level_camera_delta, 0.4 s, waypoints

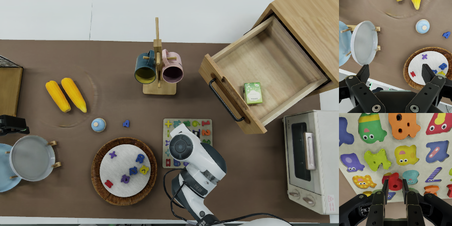R 122 831 -33, 27 96 -5, 15 1 99, 27. L -433 504 10, -1 100 -10, 94 4 34, 87. Camera 859, 0 99 15, 100 0 0

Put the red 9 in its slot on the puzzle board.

R504501487499502502474 L500500500500500500501
